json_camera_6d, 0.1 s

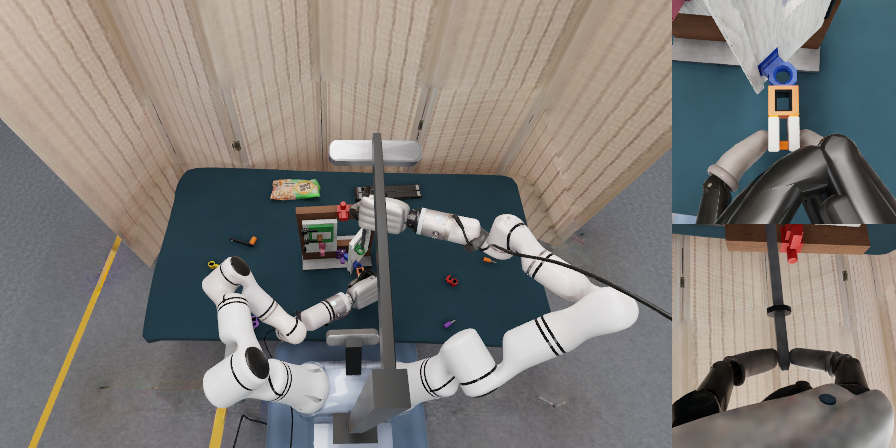R 74 -53 904, -24 -47 85, -97 15 -19, 9, tips 14 97 112, 5 112 147, -8 78 94, -25 82 77, -43 76 77. L 82 177 1176, -4 3 100, 99 -13 5, 21, tips 18 95 115, 44 115 140, 34 75 79, 51 74 70, 61 80 51. Camera 1255, 0 -51 -86
{"right": {"position": [0.074, -0.053, 0.904], "rotation": [0.035, 0.872, 0.487, -0.970, 0.146, -0.192], "gripper": 0.009, "thumb": [0.014, 0.097, 0.112], "index": [0.005, 0.112, 0.147], "middle": [-0.008, 0.078, 0.094], "ring": [-0.025, 0.082, 0.077], "little": [-0.043, 0.076, 0.077]}, "left": {"position": [0.082, 0.177, 1.176], "rotation": [-0.130, -0.991, 0.026, 0.991, -0.128, 0.048], "gripper": 0.021, "thumb": [0.018, 0.095, 0.115], "index": [0.044, 0.115, 0.140], "middle": [0.034, 0.075, 0.079], "ring": [0.051, 0.074, 0.070], "little": [0.061, 0.080, 0.051]}}

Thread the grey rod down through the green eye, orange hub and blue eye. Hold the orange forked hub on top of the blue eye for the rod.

{"right": {"position": [0.074, -0.052, 0.905], "rotation": [0.019, 0.876, 0.482, -0.975, 0.122, -0.184], "gripper": 0.000, "thumb": [0.014, 0.097, 0.112], "index": [0.005, 0.112, 0.147], "middle": [-0.008, 0.078, 0.094], "ring": [-0.025, 0.082, 0.077], "little": [-0.043, 0.076, 0.077]}, "left": {"position": [0.080, 0.170, 1.179], "rotation": [-0.129, -0.991, 0.020, 0.991, -0.128, 0.047], "gripper": 0.000, "thumb": [0.018, 0.095, 0.116], "index": [0.044, 0.114, 0.140], "middle": [0.034, 0.075, 0.079], "ring": [0.051, 0.074, 0.070], "little": [0.061, 0.080, 0.051]}}
